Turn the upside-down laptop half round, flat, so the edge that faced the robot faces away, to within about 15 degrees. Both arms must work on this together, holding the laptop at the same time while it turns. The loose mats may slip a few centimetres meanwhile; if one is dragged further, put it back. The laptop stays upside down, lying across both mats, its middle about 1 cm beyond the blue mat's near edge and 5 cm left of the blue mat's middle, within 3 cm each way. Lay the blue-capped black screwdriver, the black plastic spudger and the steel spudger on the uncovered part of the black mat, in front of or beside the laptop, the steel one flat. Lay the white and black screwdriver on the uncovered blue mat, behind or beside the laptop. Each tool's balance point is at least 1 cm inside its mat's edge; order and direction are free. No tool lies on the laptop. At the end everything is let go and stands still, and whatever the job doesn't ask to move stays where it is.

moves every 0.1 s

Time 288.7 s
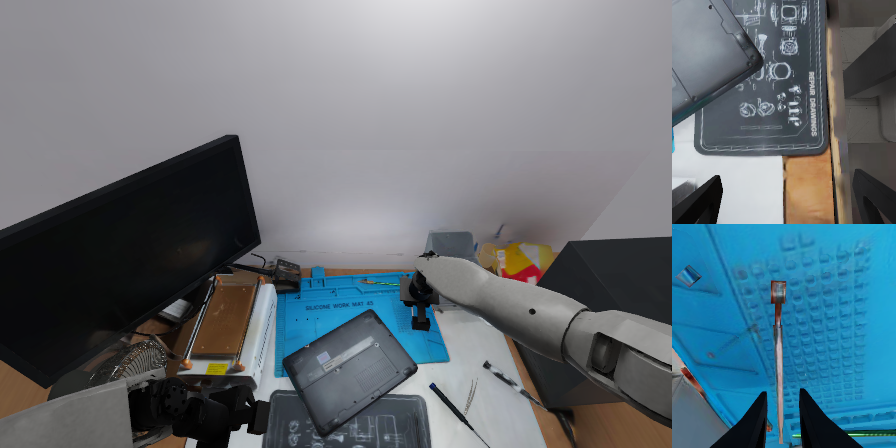C545 R559711381502598518401500511020e610611288 L465679291550587500499501400081e362581232 E500544

R500507499
R500508498e497497503
R499507497e498496504
R500505500
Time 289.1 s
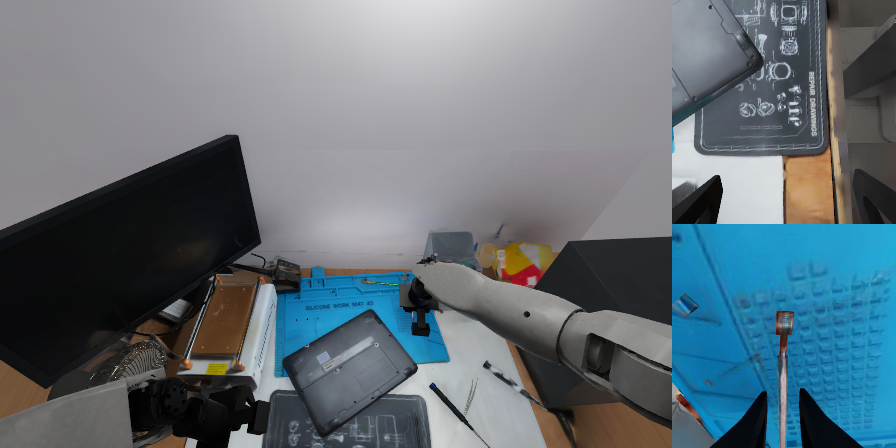C545 R560716380502599517400501510020e608611289 L465679291550587500499501400081e362581232 E500544

R499503503
R500505501
R500500500
R500500500500500500500
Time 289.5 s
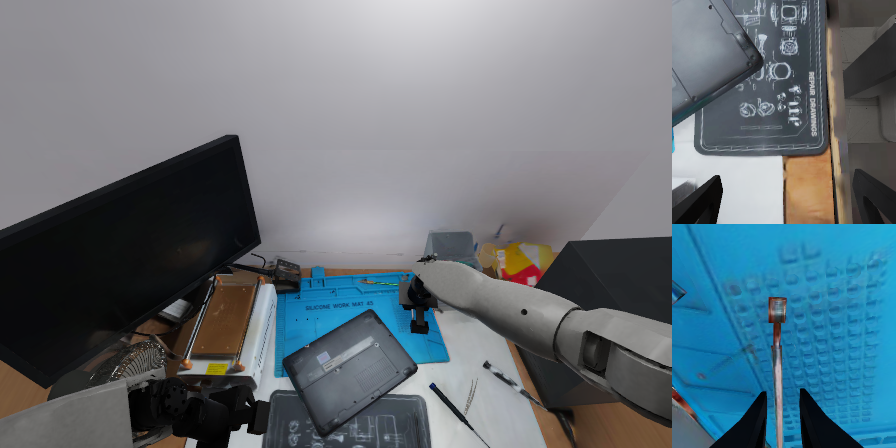C545 R559716381502599517401500511020e607611289 L465679291550587500499501400081e362581232 E500544

R501501498
R501501498
R501501498500500500495
R501501499500500500495
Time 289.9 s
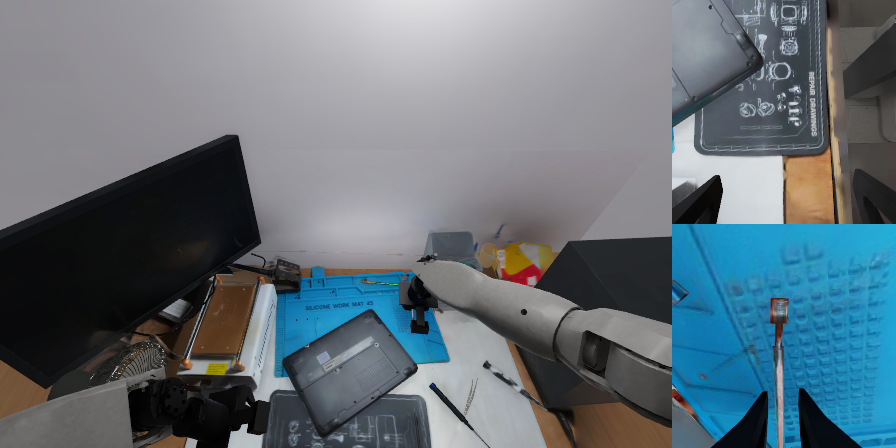C545 R560716381502599517401501510018e607611290 L465679291550587500499501400081e362581232 E500544

R500500499500500500492
R499500499500500500493
R498500499500500501494
R497500499500500501495
